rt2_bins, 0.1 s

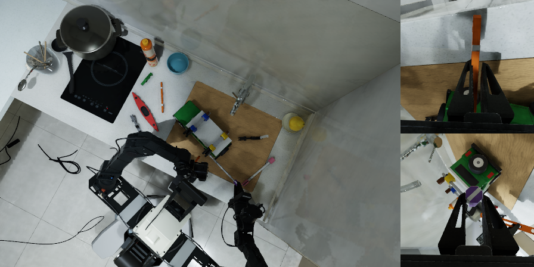R 330 -136 166, 60 60 -53, -69 6 -72, 17. L 227 64 99, -2 -10 -99, -6 99 -10, 8. Camera 237 8 1458, 12 10 -99, 65 -76 1

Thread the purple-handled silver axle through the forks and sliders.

0 128 128 128 128 128 128 255 129 128 128 129 128 127 255
